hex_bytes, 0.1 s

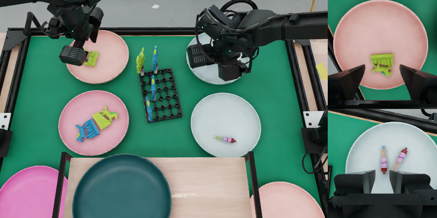R 152 694 472, -13 91 39, 97 3 25, 24. L -222 686 487, 3 100 1, -25 1 -97, 67. Camera 749, 0 92 39, 100 0 0

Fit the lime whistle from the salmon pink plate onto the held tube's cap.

8028048137F281F7D3B1E7F87FA8187F97EC7C0259
